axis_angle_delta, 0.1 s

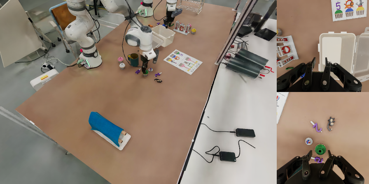R 484 -434 57, 0 0 -100, 29 -96 0, 66. L 428 140 131, 0 0 -100, -34 -94 0, 40. Camera 861 -1148 858, -32 50 -81, 86 50 -3

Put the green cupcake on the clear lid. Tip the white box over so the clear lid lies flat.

right position: 0.2 0.0 -2.0; rotation: -0.61 0.79 0.09 0.3; gripper: 6.6
left position: -0.1 0.3 -1.8; rotation: 0.53 -0.68 0.51 0.2
